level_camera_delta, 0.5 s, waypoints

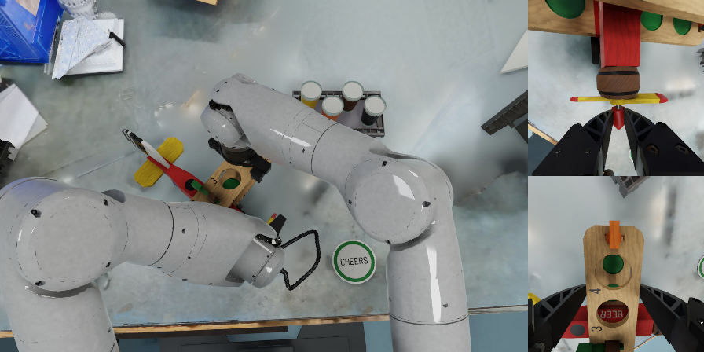R -55 888 344, -1 100 -1, 80 0 -61, 74. L 5 932 182, 11 96 24, 60 -26 76, 20. Camera 1026, 0 94 34, 100 0 0

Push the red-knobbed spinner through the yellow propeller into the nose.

R500500500500500500459 L495500504500500500480
